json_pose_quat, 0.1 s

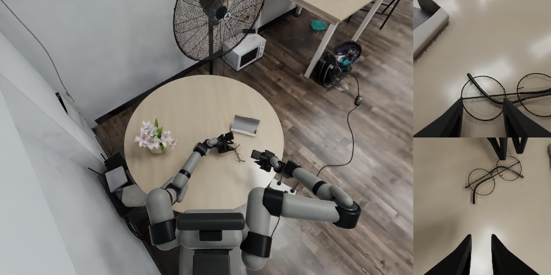R 386 -252 101, 40 48 -78, 90 -35 25, 19. L 510 -133 30, 9 -83 -55, -99 -12 1, 38. Camera -82 -3 1201, 49 2 -87, 0 -100 -2
{"right": {"position": [0.386, -0.252, 0.101], "rotation": [0.075, -0.756, -0.566, -0.320], "gripper": 0.019}, "left": {"position": [0.510, -0.133, 0.030], "rotation": [0.319, 0.661, -0.581, 0.351], "gripper": 0.038}}

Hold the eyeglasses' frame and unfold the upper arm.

{"right": {"rotation": [0.075, -0.755, -0.567, -0.320], "gripper": 0.020}, "left": {"position": [0.509, -0.131, 0.031], "rotation": [0.347, 0.620, -0.612, 0.347], "gripper": 0.033}}
